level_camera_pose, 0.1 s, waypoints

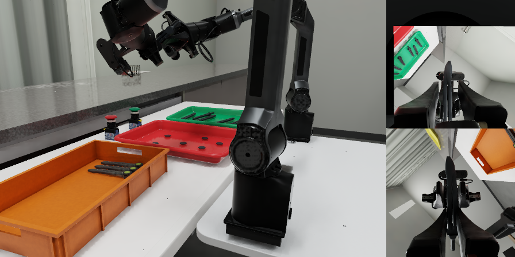R -74 -16 832, -54 11 -83, 56 79 -26, 12. L -114 6 817, 7 25 96, -56 -79 25, 32. Camera 293, 0 27 96, 100 0 0
R482496458446511417556579474012 L472502454507525596444421525032

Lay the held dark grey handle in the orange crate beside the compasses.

R481496458445512417556579475000 L473501455508526596445420526032
